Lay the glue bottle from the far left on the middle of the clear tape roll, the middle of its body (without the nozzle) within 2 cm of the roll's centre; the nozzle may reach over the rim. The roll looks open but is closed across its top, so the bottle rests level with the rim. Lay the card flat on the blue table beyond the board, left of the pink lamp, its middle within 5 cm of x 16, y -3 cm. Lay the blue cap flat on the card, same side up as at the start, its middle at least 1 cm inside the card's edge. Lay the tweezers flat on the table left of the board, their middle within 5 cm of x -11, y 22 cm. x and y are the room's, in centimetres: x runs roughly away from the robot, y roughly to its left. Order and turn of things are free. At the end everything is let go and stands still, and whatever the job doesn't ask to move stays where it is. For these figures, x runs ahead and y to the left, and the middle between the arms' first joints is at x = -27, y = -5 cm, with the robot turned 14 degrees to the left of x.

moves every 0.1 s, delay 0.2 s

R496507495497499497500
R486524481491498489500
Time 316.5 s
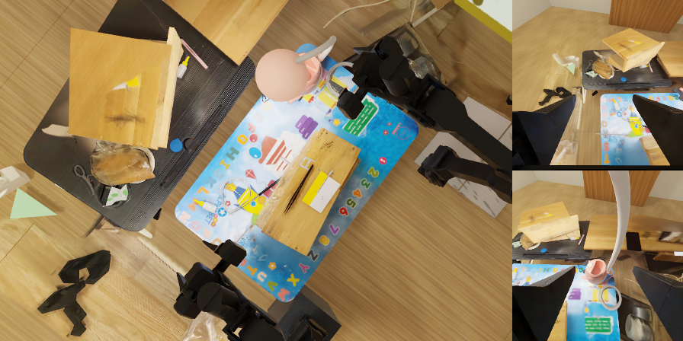C587 R547798318437562547560499580086 L462801212441564549563498578087

R477541462486496480500
R477550447486495472500
R484549442490494469500
R492538449496495472500
R497523467499496482500
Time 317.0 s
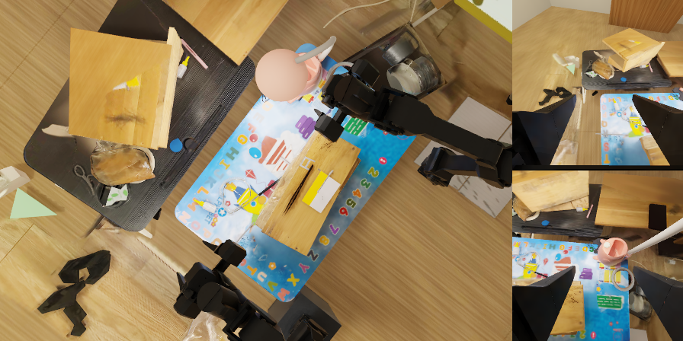C587 R539814302458585532553495584086 L462801212441564549563498578086

R499508487500499493500
R500501498
hold
hold
hold
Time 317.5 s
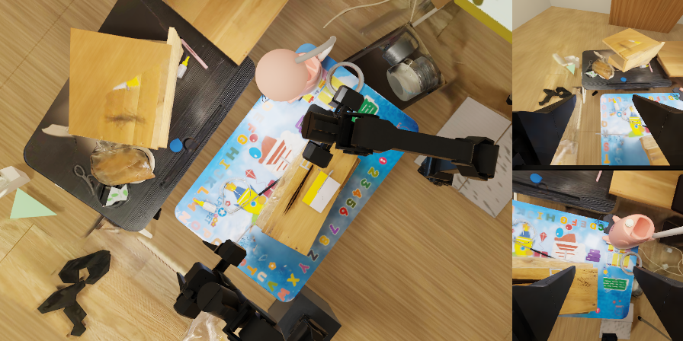C587 R538822290476593529548486587086 L462801212441564549563498578086

hold
R495500499
R482502495499498502500
R465505490498497504500
R448508483497496506500
R436513475496495508500
R427518468494494509500
R423525460493493509500
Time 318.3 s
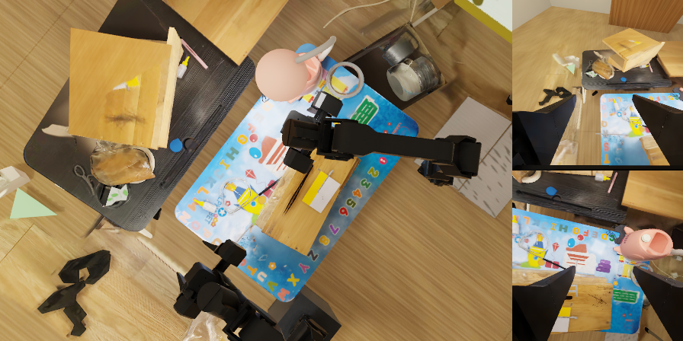C587 R522825286469592525545490589086 L462801212441564549563498578086

R423529453493493509500
R427534447493493509500
R435537444493493508500
R444538443492493507500
R454536447493493506500
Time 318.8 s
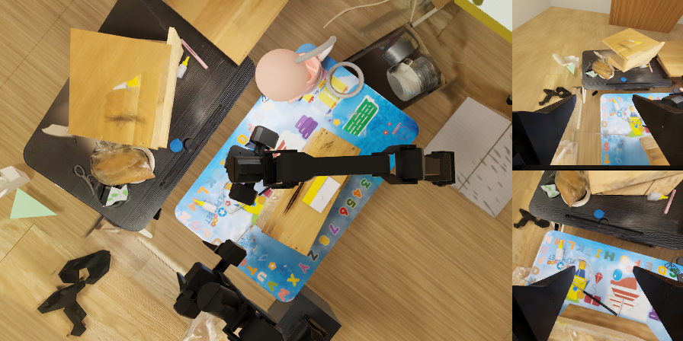C587 R486841263454588511535507594086 L462801212441564549563498578086

R465532454494494505500
R476525464495496504500
R486515478497498502500
R494505491
R499501498
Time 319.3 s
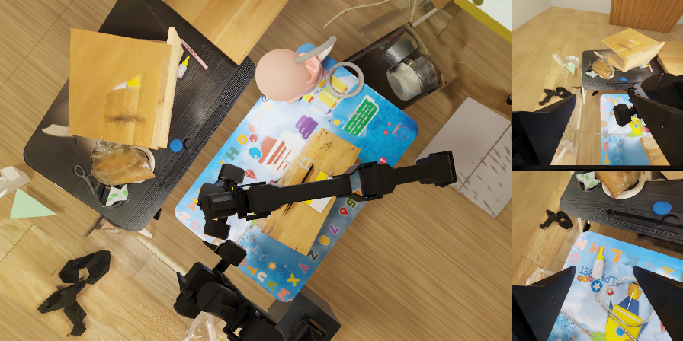C587 R468858241446584497525519595086 L462801212441564549563498578086

hold
hold
hold
hold
hold
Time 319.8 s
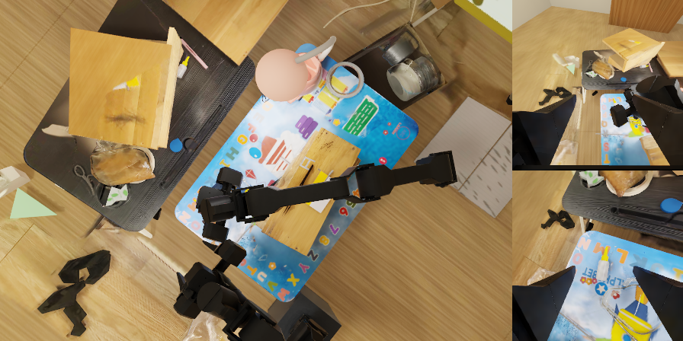C587 R467859239446584497525519595086 L462801212441564549563498578086

R499502500500500500482
R499503499500500500482
R499504499500500500493
R499505499500500499508
R500504499
R500504500500500500481
R500505499500500500481
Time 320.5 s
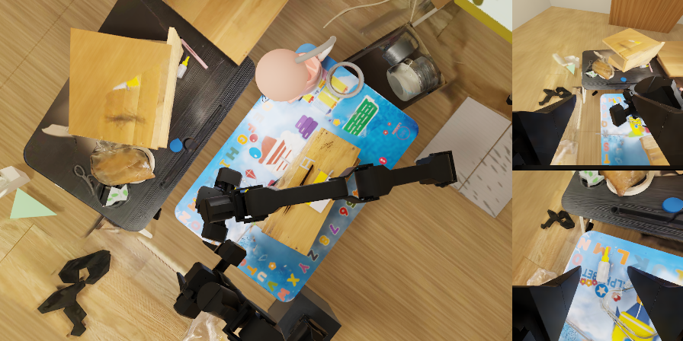C587 R467860239446584497525519595069 L462801212441564549563498578086

R499505499500500500493
R499504498500500500508
R499503499
R500503499500500500489
R500505499500500500490
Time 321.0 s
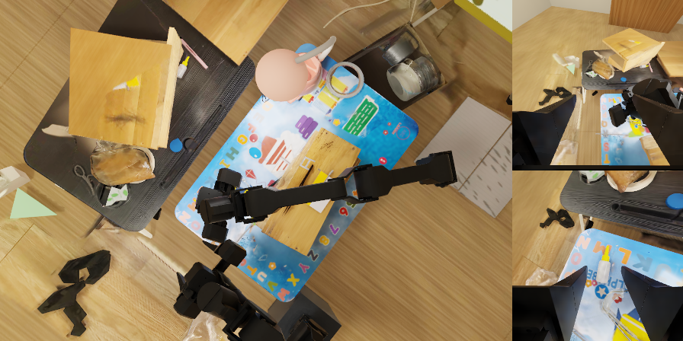C587 R466862239446584497524519595050 L462801212441564549563498578086

R500506499
R499505499
R500504499
R500504499
R500505499
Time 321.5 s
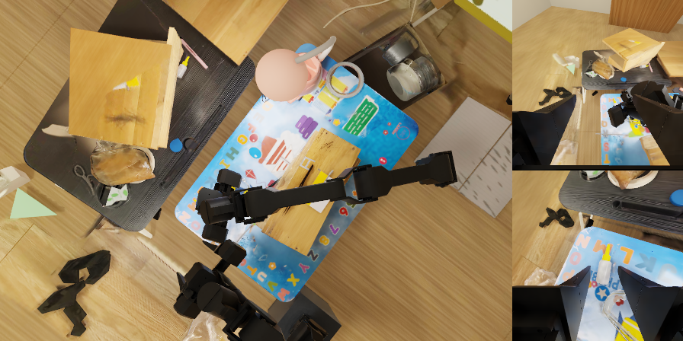C587 R466864238446584497524519595040 L462801212441564549563498578086

R500504499
R500504500
R500505500
R499504499
R499504499
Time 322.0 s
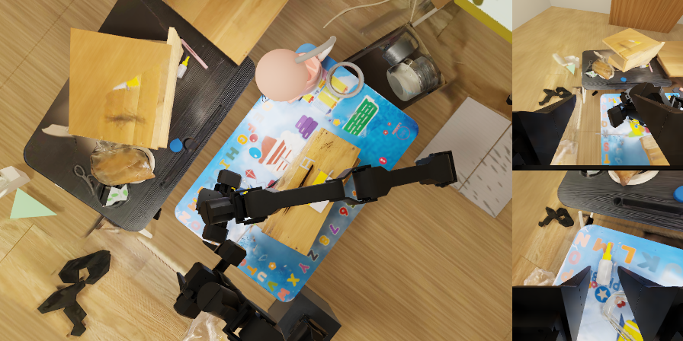C587 R466865238446584497524519595040 L462801212441564549563498578086

R500505499
R500503500
R500500500
hold
hold
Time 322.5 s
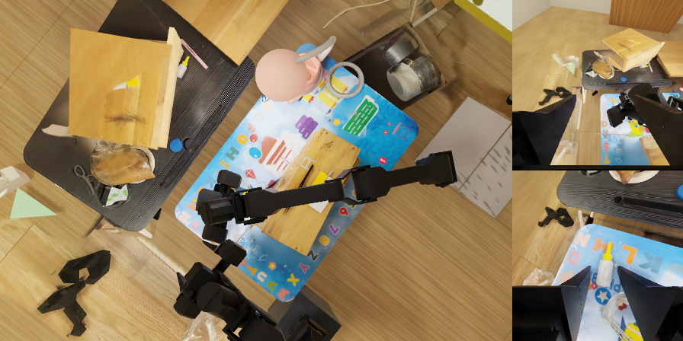C587 R466866238446584497524519595040 L462801212441564549563498578086

hold
R500502500500500500495
R500503500500500500495
R500501500500500500492
R500501500500500500492
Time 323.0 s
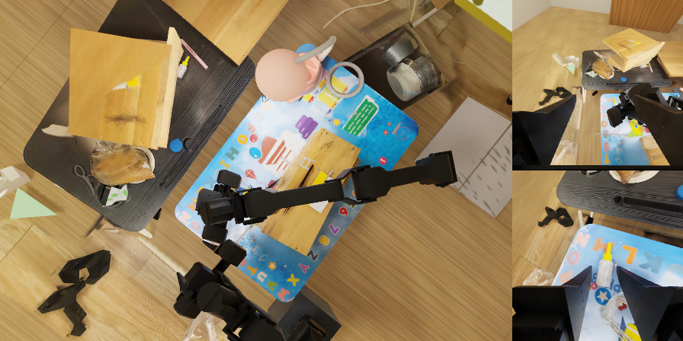C587 R466866238446584497524519595034 L462801212441564549563498578086

R500501499500500500495
R501501500500500500492
R500500500500500500492
R500500500500500500492
R500500499500500500494
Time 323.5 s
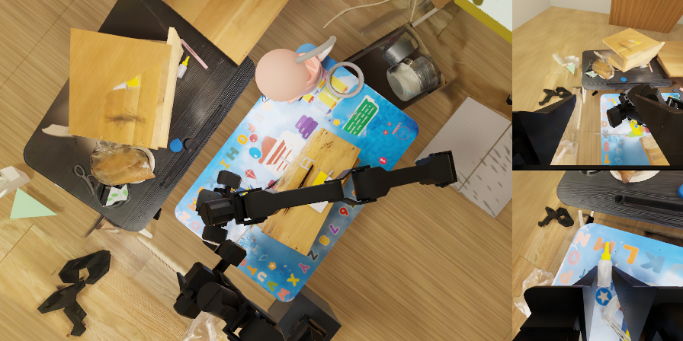C587 R466867238446584497524519595017 L462801212441564549563498578086

R500500500500500500495
R500500500500500500494
R500500500500500500495
R500500500500500500495
R501489501500500500506
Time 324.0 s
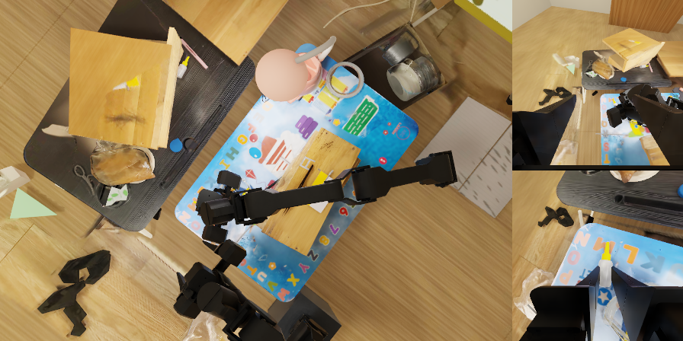C587 R466867238446584497524519595014 L462801212441564549563498578086

R501478501
R511470504497496504500
R521465508494493509500
R529468512492491510500
R532472512492490510500
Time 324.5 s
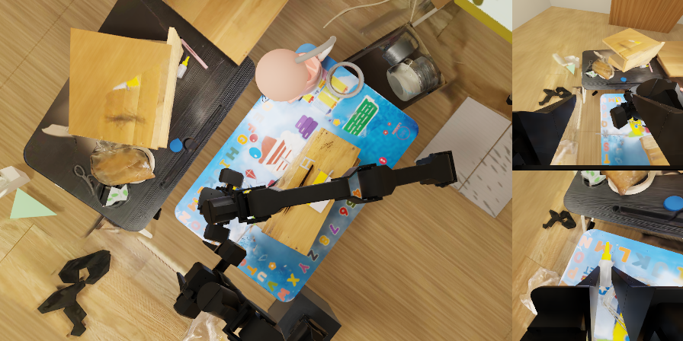C587 R469858239444582494522522595013 L462801212441564549563498578086

R523482508495493507500
R511491504497497504500
R506495501499498502500
R506495502
R505495502499498502500
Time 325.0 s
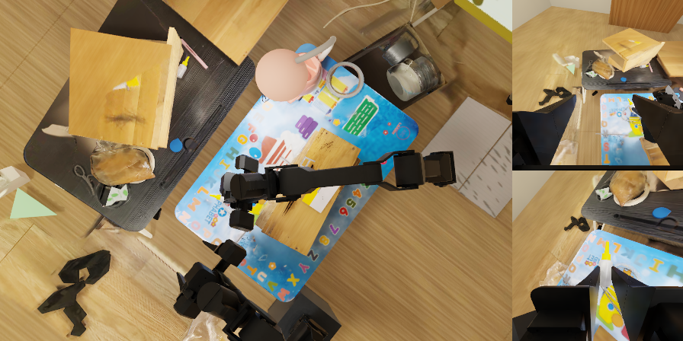C587 R479849243436574479508533594013 L462801212441564549563498578086

R503495502
R504497501499499501500
R504495501499499501500
R504496501499499501500
R503496500499498502500
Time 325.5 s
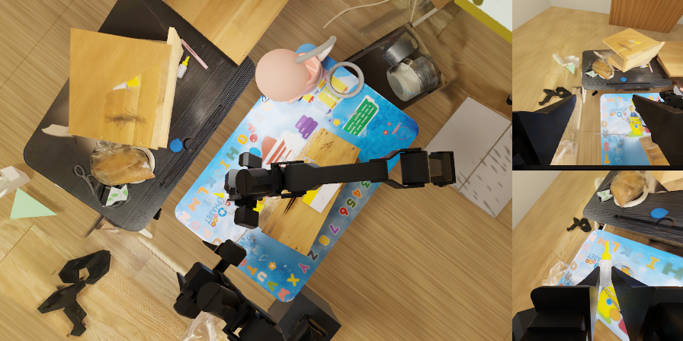C587 R481847244435573477506535593013 L462801212441564549563498578086

R503496501
R503495501499499502500
R503496502
R503497501499499501500
R503496501
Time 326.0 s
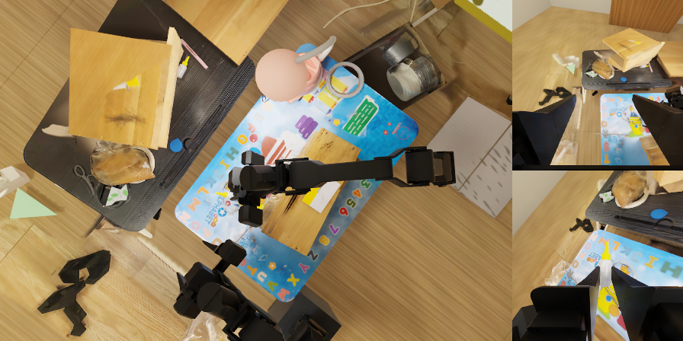C587 R483846245434571475504537593013 L462801212441564549563498578086

R504496501499499502500
R503497500
R501497500
R499498499
R499497499
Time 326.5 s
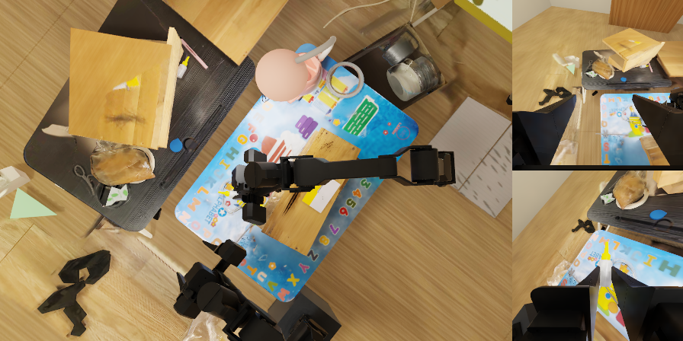C587 R485845246433569473502538592013 L462801212441564549563498578086

R499498499
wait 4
R503499509501501499500
R513497532504504499500
R528494560508508498500
R546495583511511496500
R564495593513513494500
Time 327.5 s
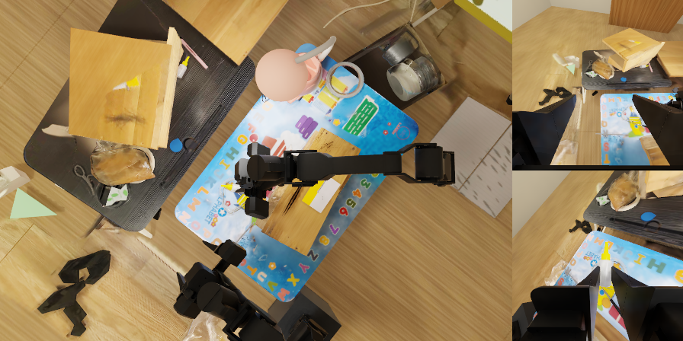C587 R488843253433571477505535593013 L462801212441564549563498578086

R580499592514515492500
R591504582514515490500
R596509567512514489500
R592511549509512489500
R581513532507510489500
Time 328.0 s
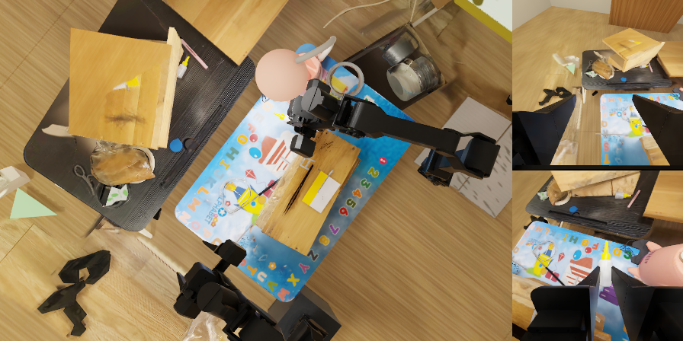C587 R525841297441580509530512595013 L462801212441564549563498578086

R562511518505508491500
R538508509503505495500
R515503503
R503501500
hold
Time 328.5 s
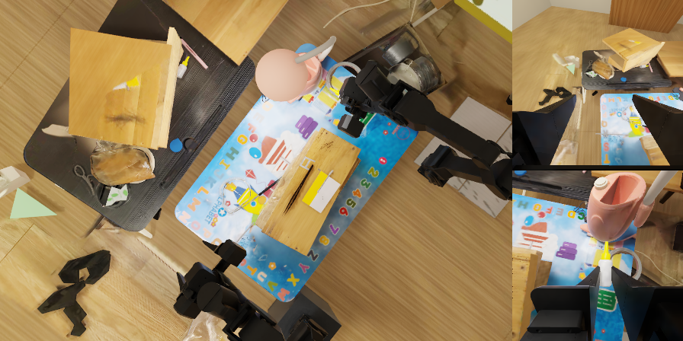C587 R556845309455586524543498590013 L462801212441564549563498578086

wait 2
R498509511500499500500
R497528535500496501500
R502546553501495502500
R506542545501495502500
R504521521
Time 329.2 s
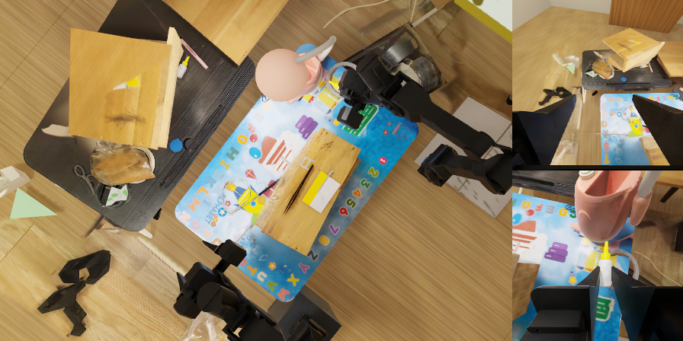C587 R556853318453585523541498591013 L462801212441564549563498578086

R500504505
hold
hold
hold
R501501499
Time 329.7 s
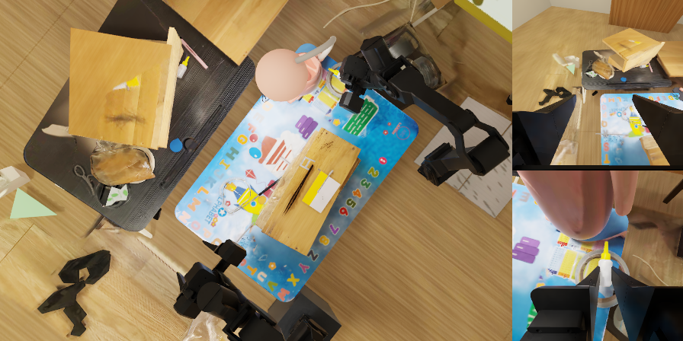C587 R557861326451585521537498593013 L462801212441564549563498578086

R501503498
R502504497
R502503498
R501504499
R501504500
R500505500
R500505500
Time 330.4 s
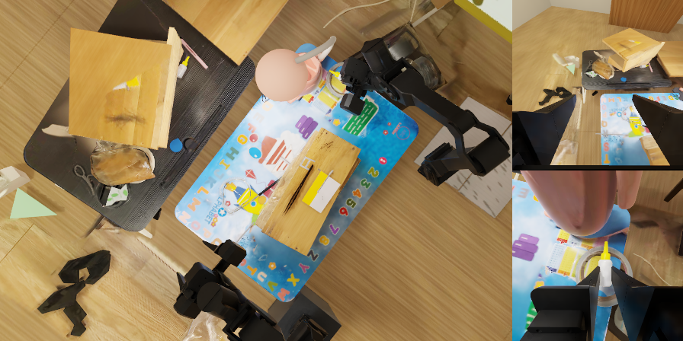C587 R558862325451585521537499593013 L462801212441564549563498578086

R500505500
R500505499
R500505499
R500505499
R501505500
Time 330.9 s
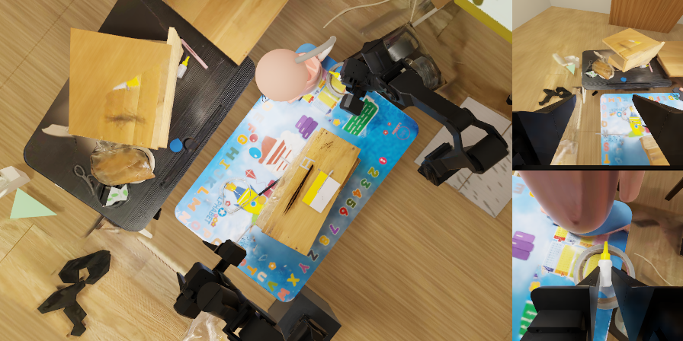C587 R558865325451585521538499593013 L462801212441564549563498578086

R500505500
R500505500
R500505499
R500506499
R501506500
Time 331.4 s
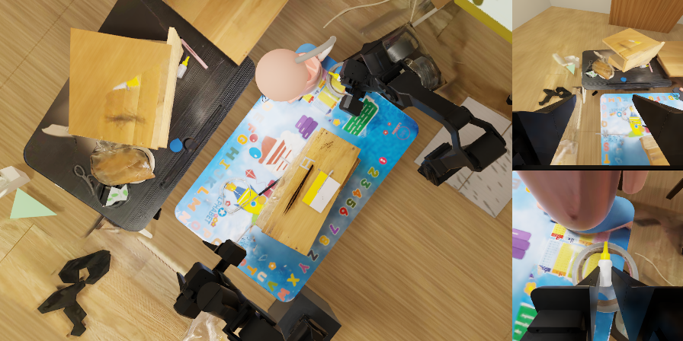C587 R558867325451585521538499593013 L462801212441564549563498578086

R500500500
R500500500
hold
hold
hold
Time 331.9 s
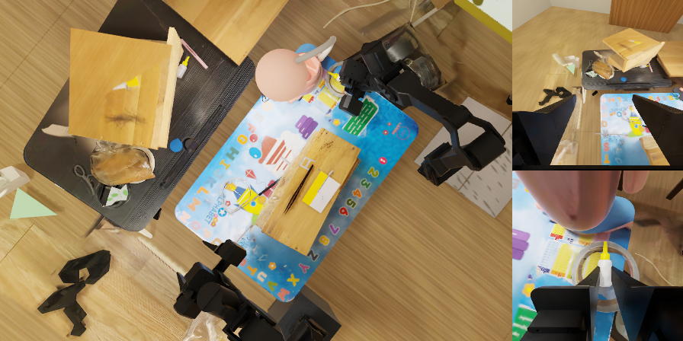C587 R558867326451584521538499593013 L462801212441564549563498578086

hold
R500501500501500500521
R501501500500500500521
R500501500500500500513
hold
hold
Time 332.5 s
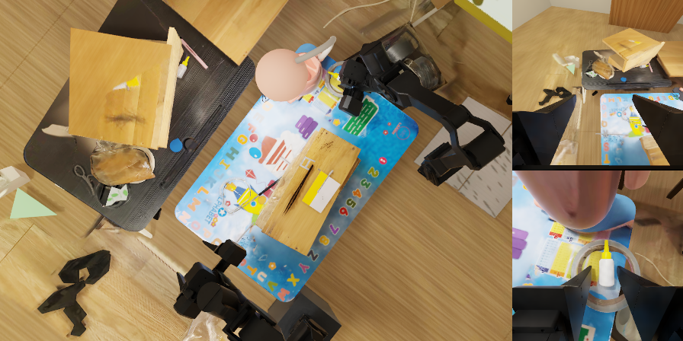C587 R558868325451585521538498593036 L462801212441564549563498578086

hold
hold
R500489499
R501478499
R510468499
R518465496
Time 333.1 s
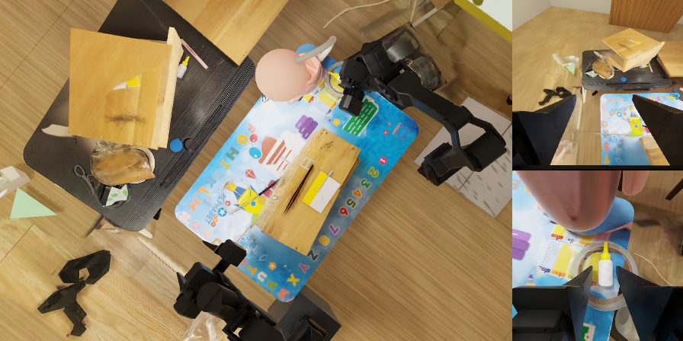C587 R558865325451584521537498593035 L462801212441564549563498578086

R526466495500501499500
R530468494
R532470495501501499500
R533472494
R519484496
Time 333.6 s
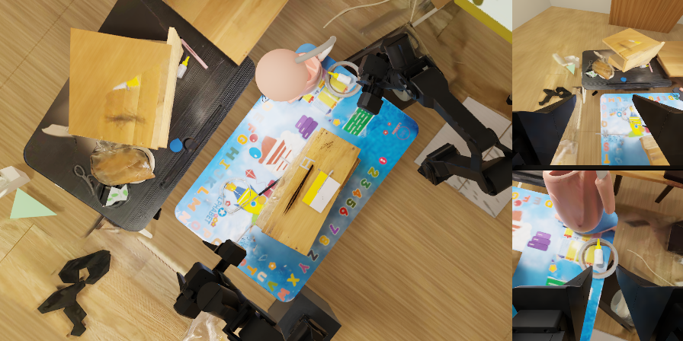C587 R569849324452585522539498592035 L462801212441564549563498578086

R506494499
hold
hold
hold
hold
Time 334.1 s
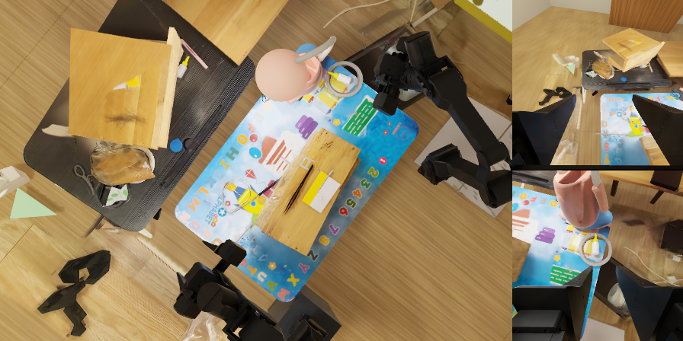C587 R575843323452585523539497592035 L462801212441564549563498578086

L503503505499503500500
L512510519495511499500
L525520536490522499500
L539528551487532499500
L554535557485540500500
L567539557484545501500
L577541551484547501500
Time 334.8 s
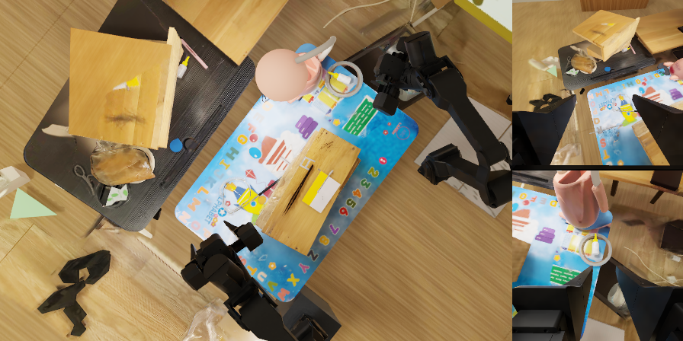C587 R575843323452585523539497592035 L474810228460572556585506552086

L582540542485547502500
L581537531487543502500
L572531520490538502500
L557524510493529501500
L534514504496518500500
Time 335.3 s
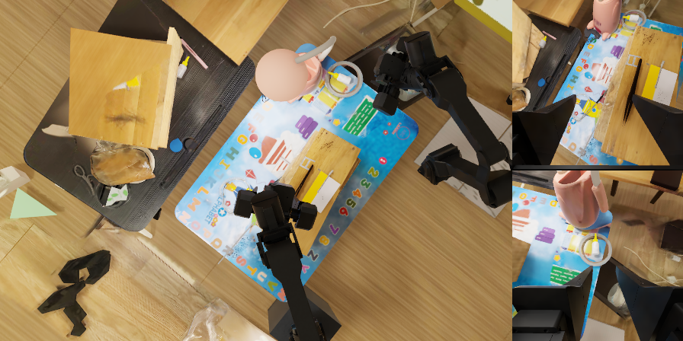C587 R575843323452585523539497592035 L513830249503586550596512473086

L514506502498507500500
L502501501
hold
hold
hold
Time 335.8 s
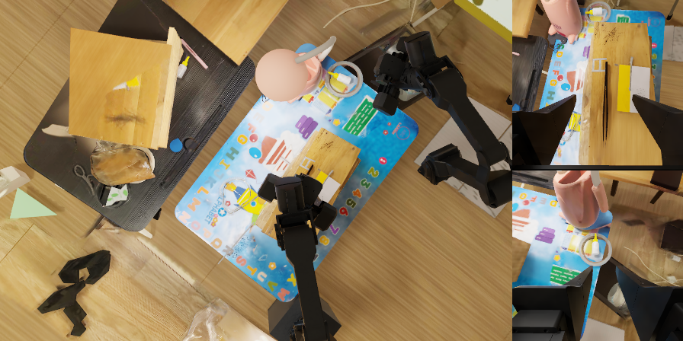C587 R575843323452585523539497592035 L525835251513589544588510453086

L501501500500501500477
L502503499500501500477
L503504498500501500489
L502503499500500500510
L501503500500500500475
L501504500500500500479
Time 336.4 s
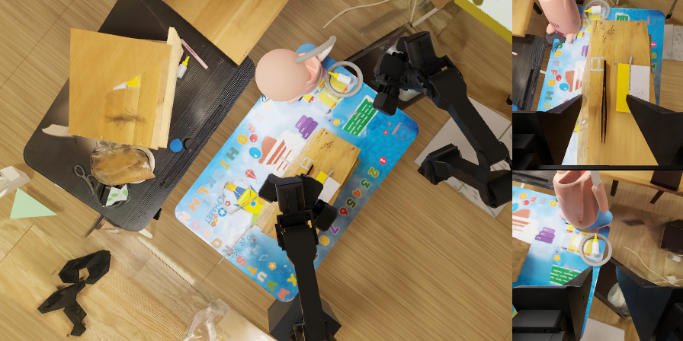C587 R575843323452585523539497592035 L526836250514589543587510452065

L501505499500500500491
L501504499500501500510
L500503500500500500483
L500503500500500500489
L500505500500500500494
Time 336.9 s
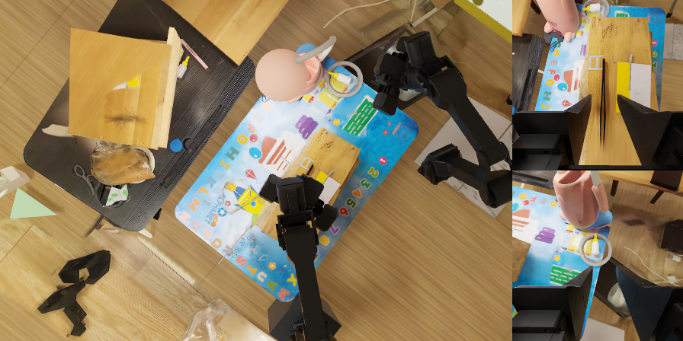C587 R575843323452585523539497592035 L526838250514589543587510452037

L500504500500500500507
L499504500
L499504500
L499504500
L500504500
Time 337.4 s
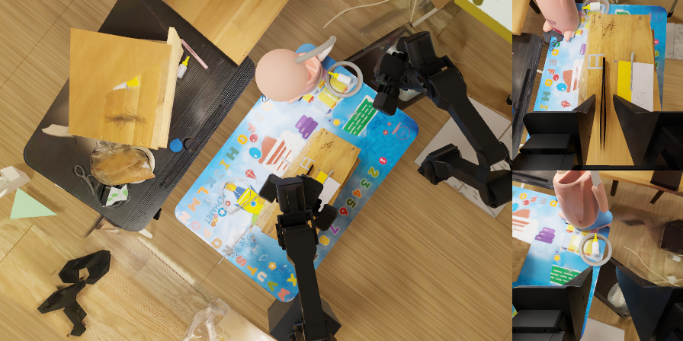C587 R575843323452585523539497592035 L526840250514589543587510452027

L500504500
L500503500
L500500500
hold
hold
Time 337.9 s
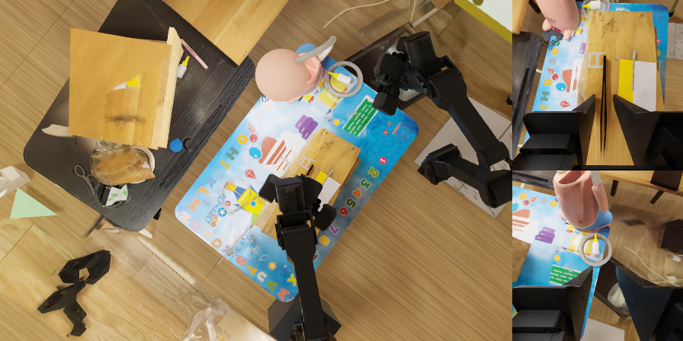C587 R575843323452585523539497592035 L526841250514589544587510452027

hold
hold
L500501500500500500495
L500501500500500500495
L500500500500500500492
L501501499500500500492
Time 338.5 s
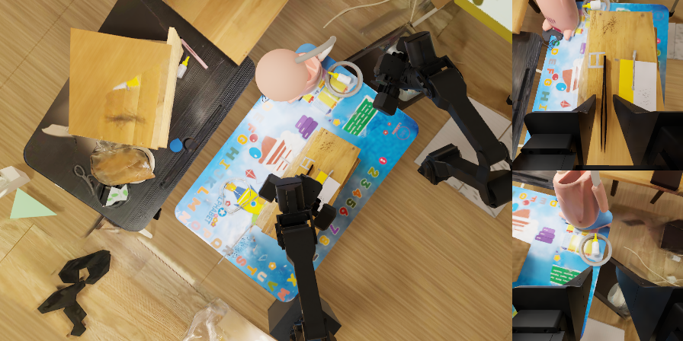C587 R575843323452585523539497592035 L526841251514589544587510452022

L500500500500500500492
L500501500500500500495
L500500500500500500495
L500500500500500500495
hold
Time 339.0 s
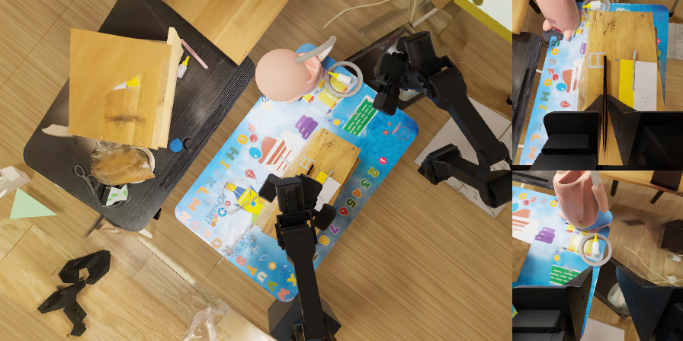C587 R575843323452585523539497592035 L526841251514589544587510452005

hold
L500489500500500500506
L500479499
L494466491506495500500
L489461481510490500500
L485463472512488501500
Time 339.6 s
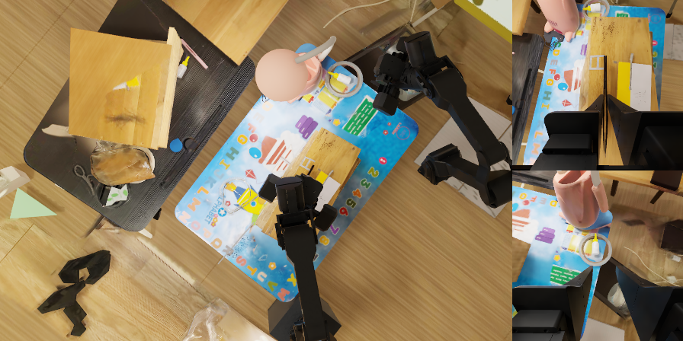C587 R575843323452585523539497592035 L526836250514589544587510453005

L484467469512488501500
L483470466513488500500
L482470465513488500500
L481471465512488500500
L482473465512489500500
